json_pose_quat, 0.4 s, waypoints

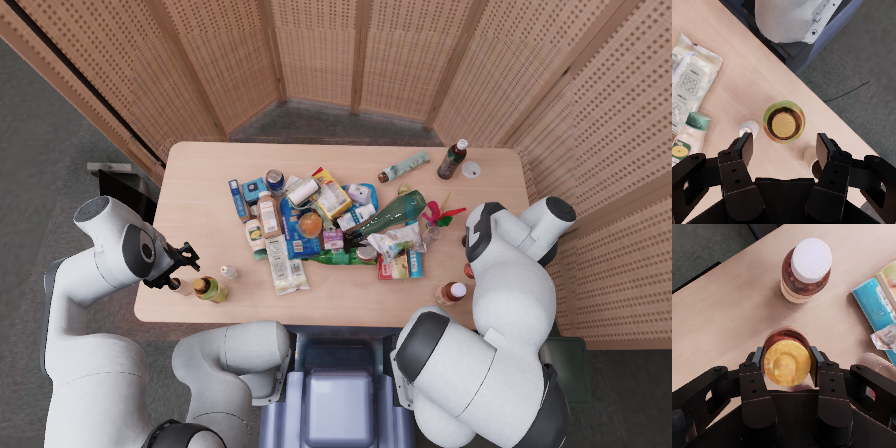R 262 -421 184, -12 8 -99, 51 86 1, 38. L 186 431 255, -17 -17 -97, -70 72 0, 57. Camera 3 18 1154, 36 1 -93, 3 -100 0
{"right": {"position": [0.262, -0.421, 0.184], "rotation": [0.069, -0.263, -0.962, -0.023], "gripper": 0.038}, "left": {"position": [0.186, 0.431, 0.255], "rotation": [0.111, 0.373, -0.920, 0.044], "gripper": 0.057}}

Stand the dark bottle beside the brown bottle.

{"right": {"position": [0.216, -0.477, 0.129], "rotation": [0.063, -0.387, -0.920, -0.029], "gripper": 0.000}}
